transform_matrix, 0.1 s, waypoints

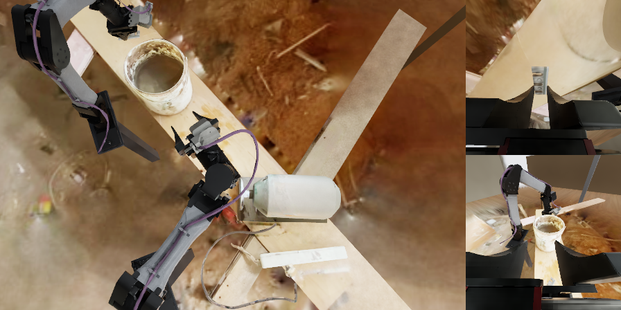R 291 87 324, -27 96 6, 96 27 -2, 62. L 190 568 70, 24 -6 -97, -37 -93 -3, 27. Camera 325 -154 1006, 7 17 -98, 93 -36 0
right matrix: 0.034 0.963 -0.267 0.291 -0.054 0.268 0.962 0.087 0.998 -0.019 0.061 0.324; gripper: 0.062
left matrix: 0.897 -0.371 0.239 0.190 -0.367 -0.928 -0.063 0.568 0.246 -0.031 -0.969 0.070; gripper: 0.027

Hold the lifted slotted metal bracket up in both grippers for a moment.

right matrix: 0.034 0.964 -0.263 0.291 -0.053 0.264 0.963 0.087 0.998 -0.019 0.060 0.324
left matrix: 0.924 -0.347 0.162 0.173 -0.342 -0.938 -0.062 0.574 0.174 0.002 -0.985 0.035; gripper: 0.000
